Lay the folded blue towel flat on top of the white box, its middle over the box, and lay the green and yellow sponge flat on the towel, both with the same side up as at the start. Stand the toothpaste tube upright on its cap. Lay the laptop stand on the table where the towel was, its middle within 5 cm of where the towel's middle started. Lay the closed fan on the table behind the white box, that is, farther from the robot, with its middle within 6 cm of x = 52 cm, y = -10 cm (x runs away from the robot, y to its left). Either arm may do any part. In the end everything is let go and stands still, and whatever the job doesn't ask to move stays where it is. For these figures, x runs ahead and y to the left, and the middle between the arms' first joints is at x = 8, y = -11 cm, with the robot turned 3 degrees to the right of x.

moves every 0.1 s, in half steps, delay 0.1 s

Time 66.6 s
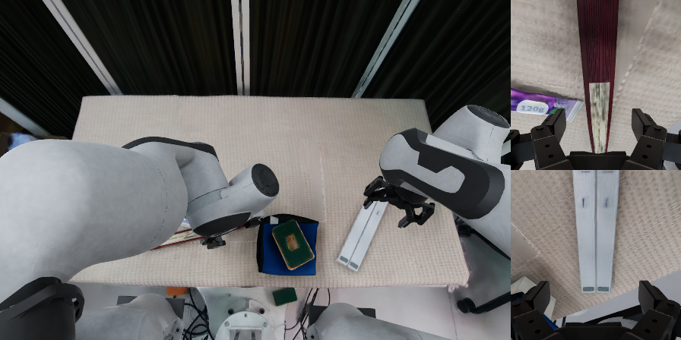C568 R577683292481594471585500447085e555546226 L460702290451586489522500402063e440550253

L498502497
L498502497
L498516497
L497530500
L499544498
L505556494
L511556487493496497500
L514550485490494497500
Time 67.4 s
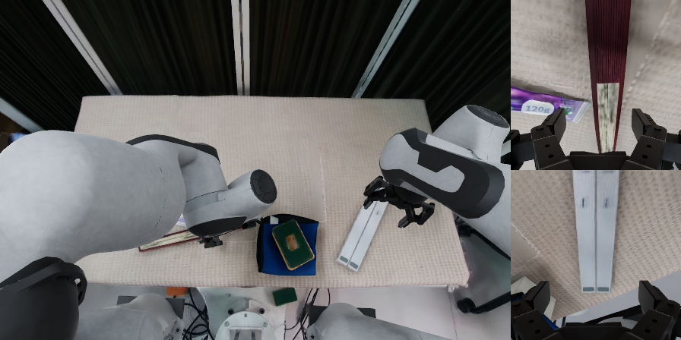C568 R577683292481594471585500447085e555546226 L458705291450586493520504402063e440551256

L517538490490494497500
L519526499493496497500
L520518503495498496500
L519514506
L518514504
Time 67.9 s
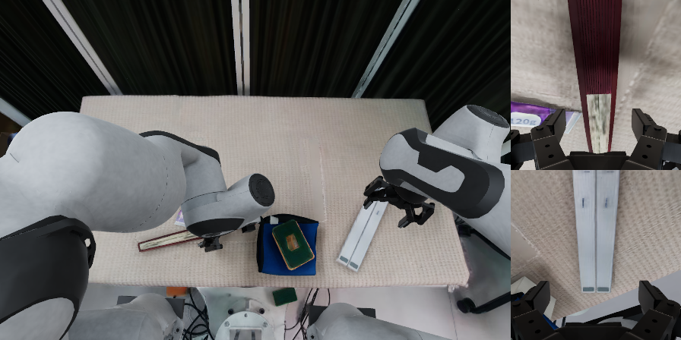C568 R577683292481594471585500447085e555546226 L458709289450586491521502402063e439553262

L515512504
L514512502496496498460
L510512500496496498460
L504512499497498500460
L500510497498500501460
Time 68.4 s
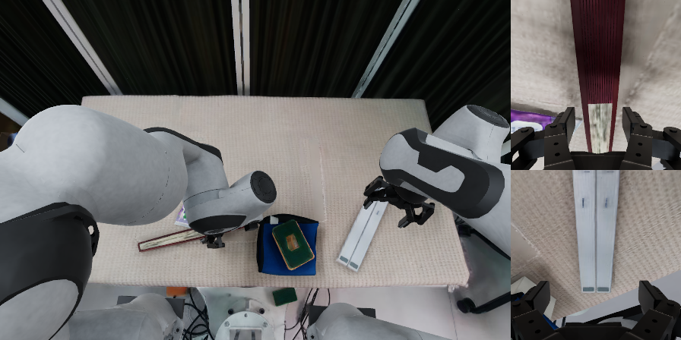C568 R577683292481594471585500447085e555546226 L460710290452587489522500403032e439554264

L499504498498500501469
L498500497498500501469e500504507
L498500497498500501469
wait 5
L498476497
L498452497
L498418497
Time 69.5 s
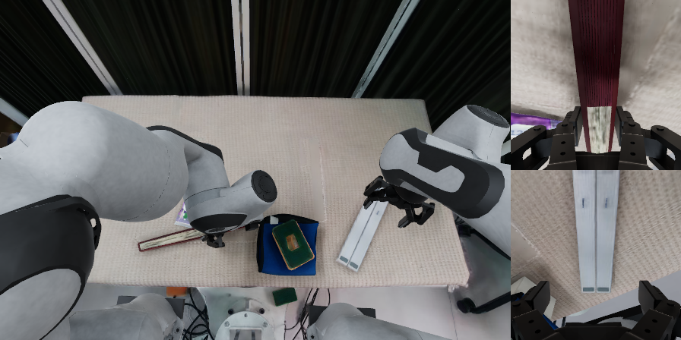C568 R577683292481594471585500447085e555546226 L460710290452587488523499403031e439554263

L491386501
L480342510506504505490
L471312514512506506490
L472296515515508507490
L478290514516508505490
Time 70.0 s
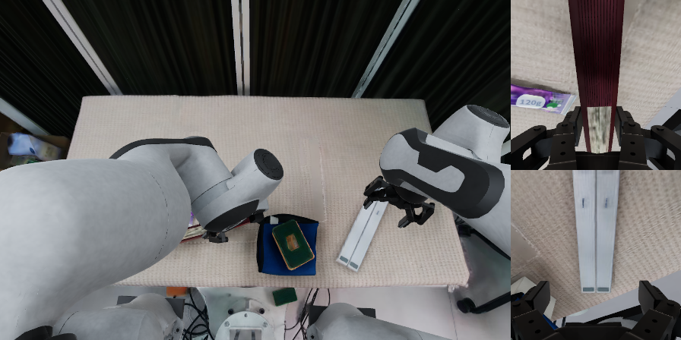C568 R577683292481594471585500447085e555546226 L463692290453586482525493403031e441548242

L501310529513518501490
L523336545508528497490
L549384568501552494490
L564422585495574496490
L576460605496588501490
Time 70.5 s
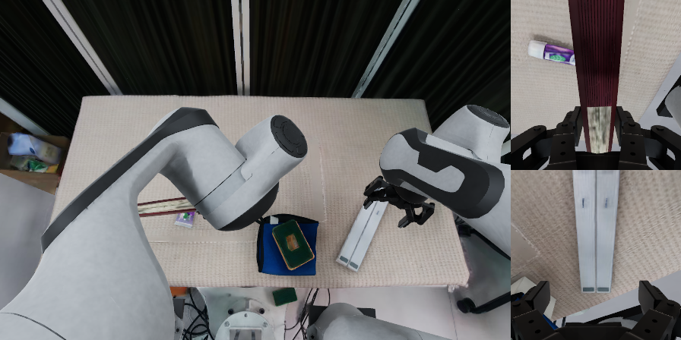C568 R577683292481594471585500447085e555546226 L467661300450587498506502400031e440549214

L588484622496596501490
L595510624494598502490
L598528622491600501490
L587556607491588501490
L576578595492576503490
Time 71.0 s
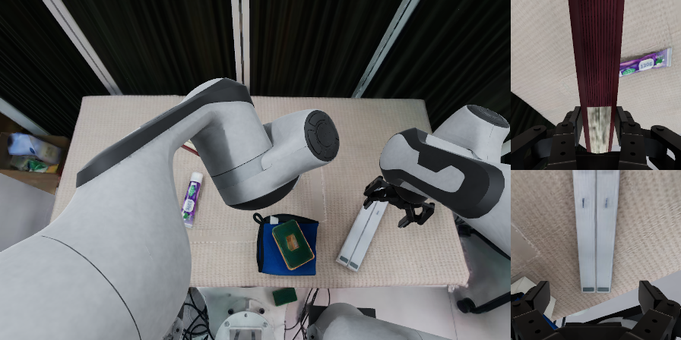C568 R577683292481594471585500447085e555546226 L484660326459586531443503418031e441548230

L553612570492550503490
L540640548493528500490
L529662523494512499490
L524672510493504497490
L521654502495502496490
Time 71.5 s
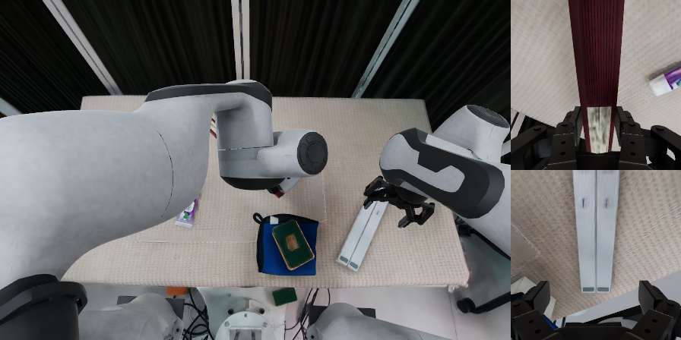C568 R577683292481594471585500447085e555546226 L490686335464585538427500432031e441553258

L515628504
L513586508
L513550511
L512518513
L512498513506502501490
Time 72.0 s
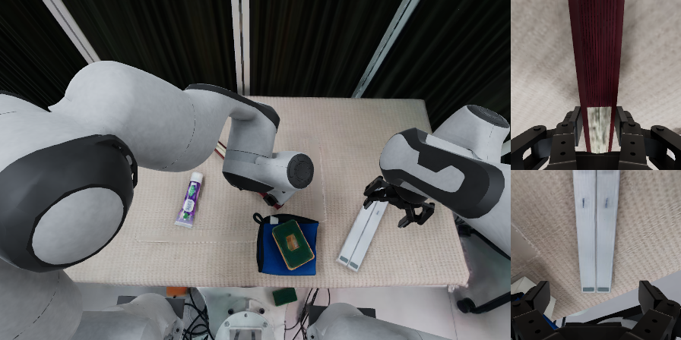C568 R577683292481594471585501447085e555546226 L491709334466588534427498431031e442564281

L509488513507502503490
L507486510507502503490
L506490508506502501490
L505492506
L505494506
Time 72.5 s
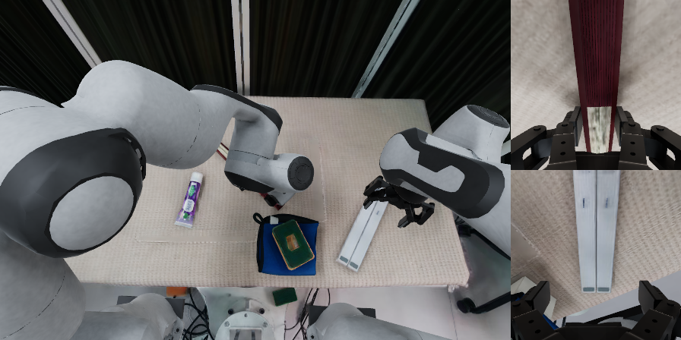C568 R577683292481594471585501447085e555546226 L491711335466587535427499431031e443566283

L505498506
L504500505
L504502505
L504502505
L504502505
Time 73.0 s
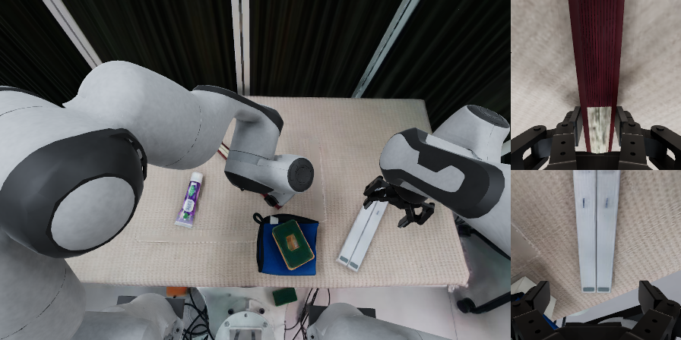C568 R577683292481594471585501447085e555546226 L491711335466587536427500431031e443566283

L502502503
L502502503
L502502503
L502502503
L502502503
L502502503
L502502503500502503533
L502502503500502503533
L502500503500502503533
L504498505501502502524
